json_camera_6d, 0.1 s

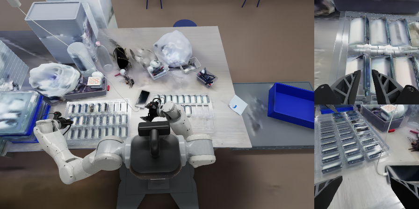R -84 55 1173, -71 8 70, 33 -84 43, 80. L -628 119 1237, 7 -10 99, 99 -9 -7, 19. Camera 1232, -2 -46 -89
{"right": {"position": [-0.084, 0.055, 1.173], "rotation": [-0.620, -0.534, -0.575, 0.327, -0.842, 0.429], "gripper": 0.080}, "left": {"position": [-0.628, 0.119, 1.237], "rotation": [-0.094, -0.992, -0.089, 0.993, -0.087, -0.075], "gripper": 0.019}}

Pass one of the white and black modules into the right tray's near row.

{"right": {"position": [-0.084, 0.055, 1.173], "rotation": [-0.620, -0.534, -0.575, 0.327, -0.842, 0.429], "gripper": 0.080}, "left": {"position": [-0.626, 0.123, 1.245], "rotation": [-0.096, -0.991, -0.088, 0.993, -0.090, -0.077], "gripper": 0.019}}
